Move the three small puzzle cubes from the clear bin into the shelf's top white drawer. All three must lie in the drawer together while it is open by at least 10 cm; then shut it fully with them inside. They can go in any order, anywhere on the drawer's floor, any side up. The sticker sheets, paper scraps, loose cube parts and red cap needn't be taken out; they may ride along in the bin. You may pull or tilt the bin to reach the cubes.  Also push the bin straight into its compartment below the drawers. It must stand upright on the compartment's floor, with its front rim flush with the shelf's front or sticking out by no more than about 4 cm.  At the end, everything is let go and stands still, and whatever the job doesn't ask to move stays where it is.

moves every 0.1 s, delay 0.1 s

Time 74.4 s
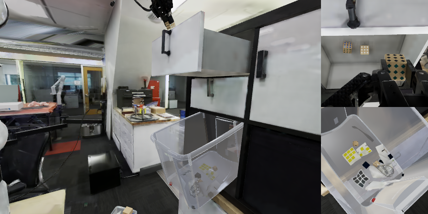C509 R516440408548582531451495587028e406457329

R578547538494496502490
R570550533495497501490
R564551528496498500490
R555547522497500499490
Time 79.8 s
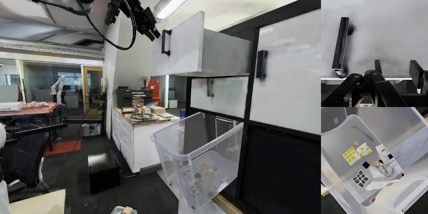C509 R497454404566565537452499588044e373459305

R513514507
R517509508
R523506511
R528504514
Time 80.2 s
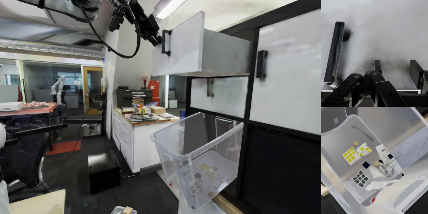C509 R500457406566565537452499588044e375458307

R541503521500501497500
R553504527500501497500
R558504530
R559503530
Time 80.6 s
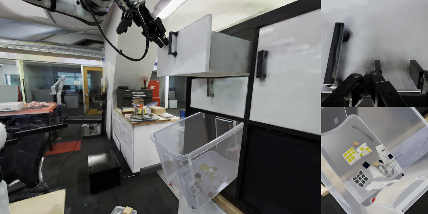C509 R509457411568563537452499588044e381456312

R557502529
R555500528
R553499527
R552499526
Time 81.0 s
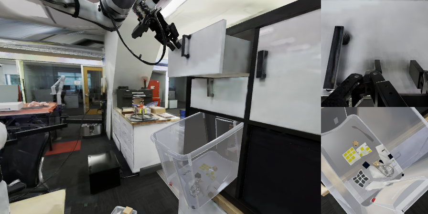C509 R523458419568564537453499588044e393455320

R551499526
R551499526
R552499526
R552499526
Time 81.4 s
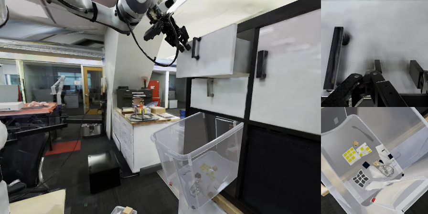C509 R535458425568563537454498589044e404456328

R551499526499498498500
R550499525499498498500
R544499522499498498500
R538499519498498498500
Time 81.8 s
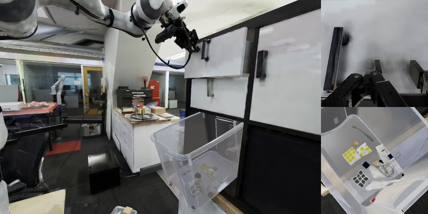C509 R547458432569562537454498589044e415459335

R530499514498498499500
R524498510498498499500
R519498507
R516498506
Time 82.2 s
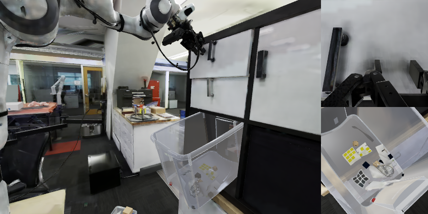C509 R554459436570561538454498589044e422462340

R514498504
R512498504
R511498503
R509498502
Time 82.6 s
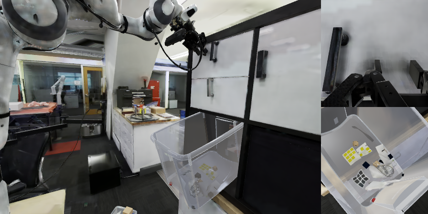C509 R556459437570561537454498589044e424464342

R507498501
R507498501
R507498501
R507499501
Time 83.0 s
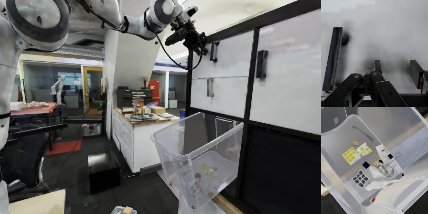C509 R556459437569562537454499589044e424464342

R507499501
R507499501
R507498501
R507499501
R498498496
R488498491
R472503481
R456508472498498500500
R441523461497499502500
R432536453496499504500
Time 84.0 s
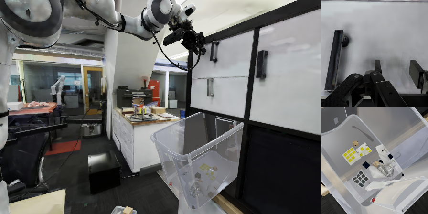C509 R550459434569561538453499588044e418461338

R428553448496499505500
R428566446496500506500
R432576446496500507500
R435581447497500507500
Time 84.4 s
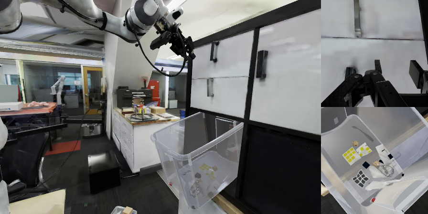C509 R534473423566567535452501588044e403456327

R439582449497500507500
R442583451498500507500
R445583454498500507500
R447582456498500508500
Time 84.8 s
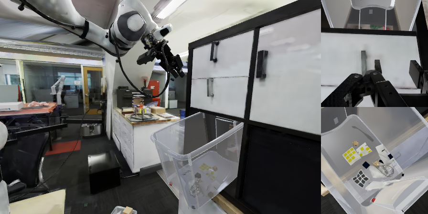C509 R521496412561573531452502588044e390455318

R449582458498500508500
R451581459499500507500
R453581461499500507500
R454581461499500507500
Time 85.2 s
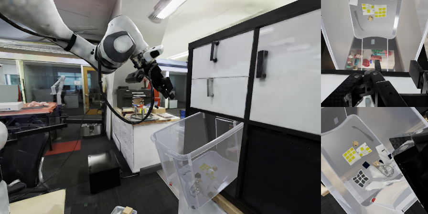C509 R510520402555579528452502588044e383456313

R457581463498500507500
R459581464498501507500
R464582466498501507500
R468583467498501506500
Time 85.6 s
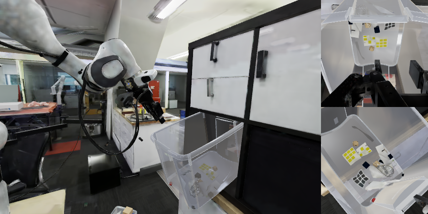C509 R500545393548584525452501588044e381456311

R479580471498501506500
R489578476498501506500
R506565487498501505500
R519554496498500503500
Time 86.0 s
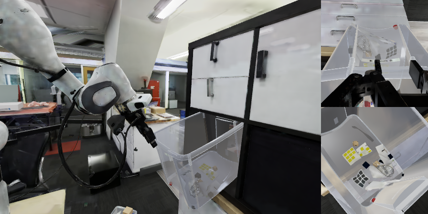C509 R494567387543587524453499588044e387455315

R529537504
R534525510
R535512513
R534504513
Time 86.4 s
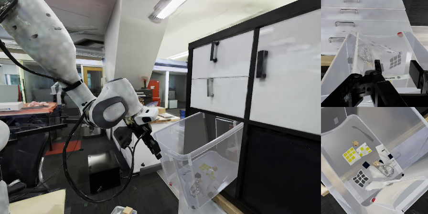C509 R502576390541588523453499588044e399455323

R533491513
R531481512
R530473511
R528470510499499500500
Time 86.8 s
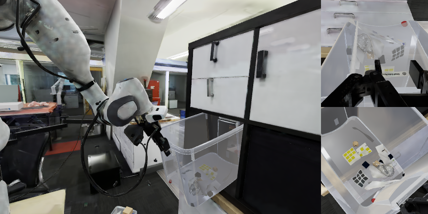C509 R511572394543587523453500588044e405456326

R527476512
R527483513500499500500
R529494514
R531502515
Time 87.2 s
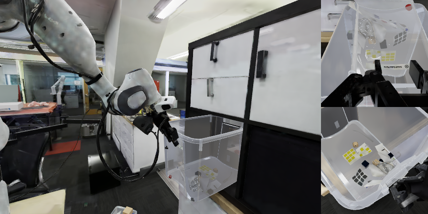C509 R520564398545586524453500588044e407456328

R537507518500499500500
R543507521501499498500
R554507527502499496500
R563507531503499494500
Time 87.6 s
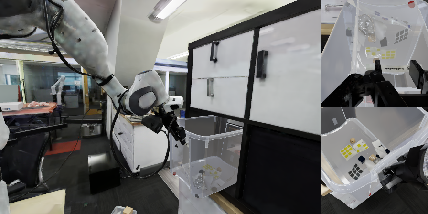C509 R530565404546585524454500589044e416459333

R567507534503499493500
R568508534503499493500
R569508534503499493500
R570506535503498493500
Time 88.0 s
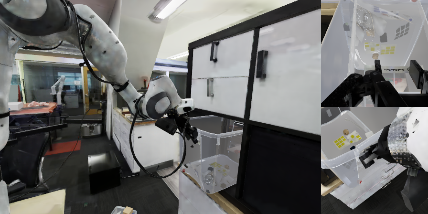C509 R546567413551582527454500589044e428466341

R565505532503498493500
R560504528503499494500
R549504521503499495500
R541502516502499496500
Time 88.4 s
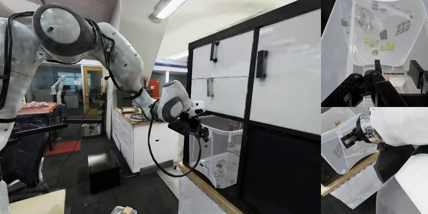C509 R561569421555579529453500588044e438474347

R529500510502499497500
R519498505502499498500
R512497501
R508497499
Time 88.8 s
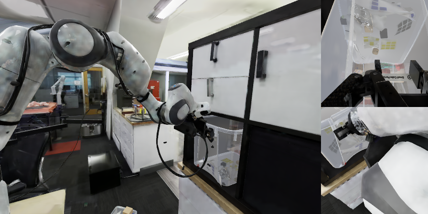C509 R567570424556577529453500589044e442478350

R507497498
R506497498
R505497498
R504498499
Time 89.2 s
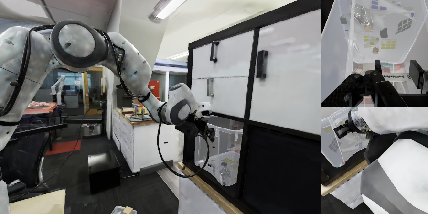C509 R568569424556577530453500588044e443478349

R502499500
hold
hold
hold
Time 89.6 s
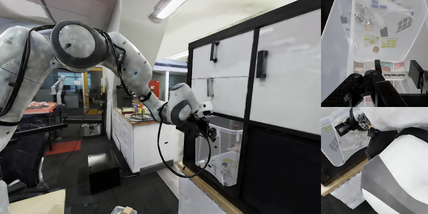C509 R569569423556577531453500588044e443478349

hold
R487498495
R476495489
R461492481499500500540
R446489472499500501540
R439487467498500501540
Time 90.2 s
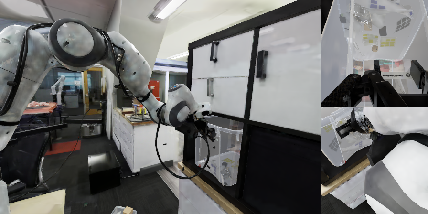C509 R565568423557575532452499588055e441476347

R437486463498501502533
R443488465498501502524
R450490469498501502515
R462494476498501502506
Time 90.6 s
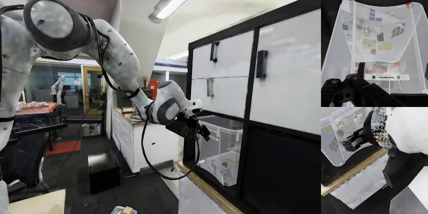C509 R554565416557575532451500587088e433469344

R471497482498502502500
R479499486
R483500489
R485501490
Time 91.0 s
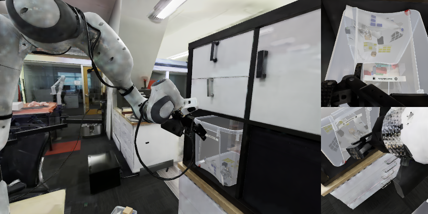C509 R550564414557576532451501587088e429466342

R486500490
R487499491
R490498494
R494498497
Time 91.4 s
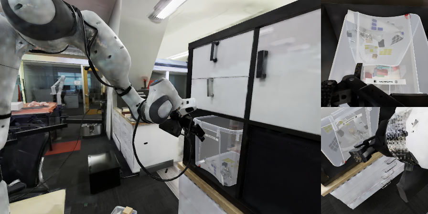C509 R547564412557576530452501588088e427465341

R497500499
hold
R502502501
R502502501
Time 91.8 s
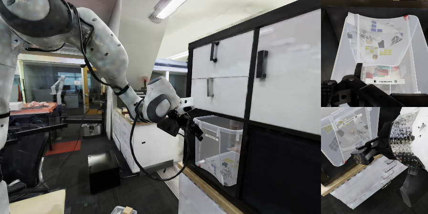C509 R546564412557577530453500588088e426464340

R503502501
R503502501
R503501501
R503501501
R503500502
R503500502
R503500502
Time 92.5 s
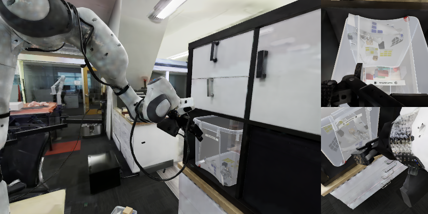C509 R546564411556577530453500588088e426464340

R503501502
R502501501
R502502501
hold
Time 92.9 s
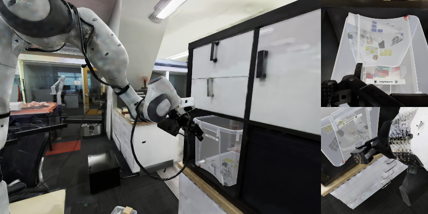C509 R546564412557577530453500588088e426464340

hold
hold
hold
hold
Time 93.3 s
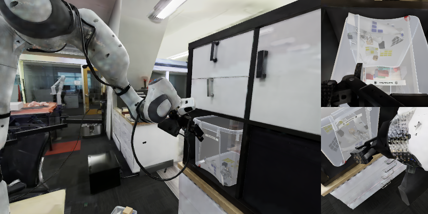C509 R547564412556577530453500588088e427465341

hold
hold
hold
hold
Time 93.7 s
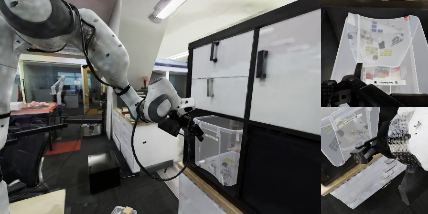C509 R547564412556577530453500588088e427465341

hold
hold
hold
hold
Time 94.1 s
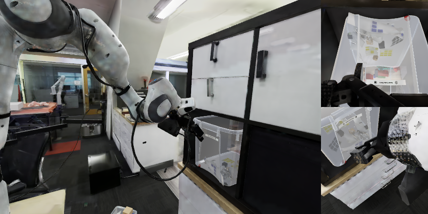C509 R547564412556577530453500588088e427465341

hold
hold
hold
hold
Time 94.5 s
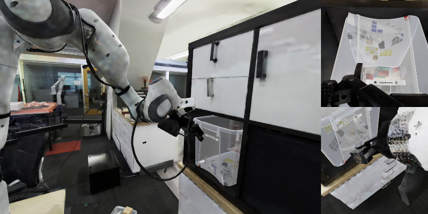C509 R547564412556577530453500588088e427465341

done
